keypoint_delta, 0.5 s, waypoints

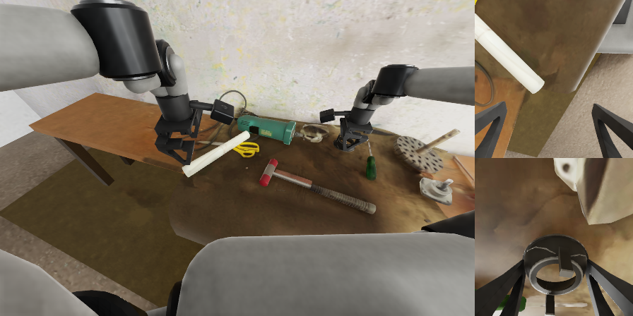R 361 387 441, 0 100 -1, 31 1 95, 62. L -121 258 292, 0 100 3, 0 3 -100, 89. Base. Camera 411, -2 72 70, 100 3 0

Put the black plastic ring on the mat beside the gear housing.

R500507502495500485505499517 L500500500 B500500500
